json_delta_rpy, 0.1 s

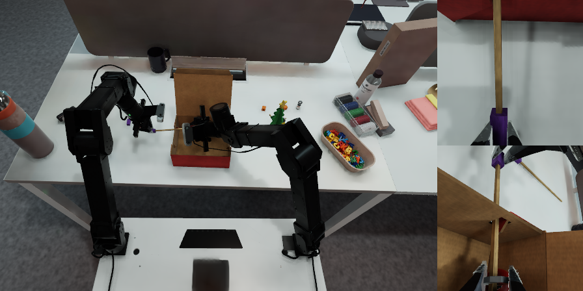R 404 90 78, 40 78 -49, 69 10 72, 18. L 405 239 62, -3 -34 -94, -100 1 2, 11. Camera -182 -1 871, 54 -2 -84, 0 -100 3

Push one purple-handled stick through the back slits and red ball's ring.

{"right": {"position": {"x": -0.1, "y": 0.6, "z": -0.4}, "grip": 0.14}, "left": {"position": {"x": 0.0, "y": -3.0, "z": 0.2}, "grip": 0.00}}
